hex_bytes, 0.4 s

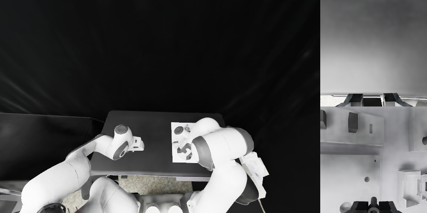R 242 1023 448, 38 92 -2, 92 -39 -2, 11. L -199 888 364, 0 100 -1, 100 0 2, 21. Camera 1089, 1 75 66, 100 -1 0

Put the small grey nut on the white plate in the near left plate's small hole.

83F7CD86A7F97FA800FFF800800800800800800B7E
